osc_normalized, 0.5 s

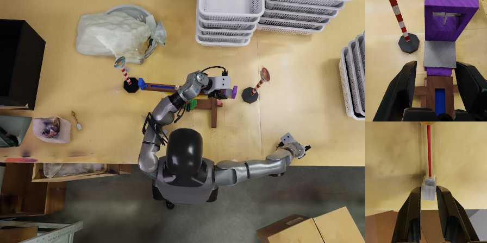R 148 -517 21, 8 -47 -88, 61 -68 41, 16. L 329 -129 241, -1 -74 -67, -100 2 0, 41. Camera -48 9 1340, 21 2 -98, 10 -100 0

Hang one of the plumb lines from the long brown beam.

[-0.033, 0.043, 0.026, 0.009, 0.000, -0.173, 0.78, 0.000, 0.000, 0.000, 0.000, 0.000, 0.000, -0.02]
